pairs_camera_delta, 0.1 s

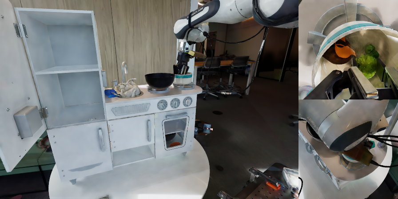R 185 -121 901, -14 95 28, -72 10 -69, 36. Camera 453, -3 -95 -31

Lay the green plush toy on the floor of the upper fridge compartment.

position x=+0 y=+1 z=-1 rotation rx=+0.5 ry=+0.2 rz=+0.1 grip=+1
